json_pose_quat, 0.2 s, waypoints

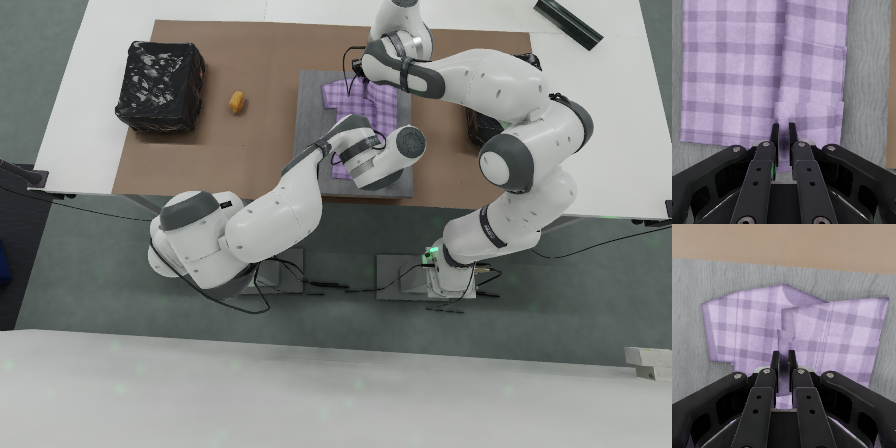R 524 -53 189, 14 17 -98, 12 -98 -15, 11. L 230 -103 158, 29 9 -95, 2 -100 -8, 11. Camera -221 8 1101, 25 1 -97, 5 -100 0
{"right": {"position": [0.524, -0.053, 0.189], "rotation": [0.079, -0.992, -0.056, -0.075], "gripper": 0.011}, "left": {"position": [0.230, -0.103, 0.158], "rotation": [0.043, -0.988, -0.003, -0.149], "gripper": 0.011}}

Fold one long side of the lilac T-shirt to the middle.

{"right": {"position": [0.521, -0.047, 0.151], "rotation": [0.076, -0.993, -0.046, -0.074], "gripper": 0.000}, "left": {"position": [0.231, -0.108, 0.138], "rotation": [0.036, -0.988, 0.005, -0.152], "gripper": 0.000}}
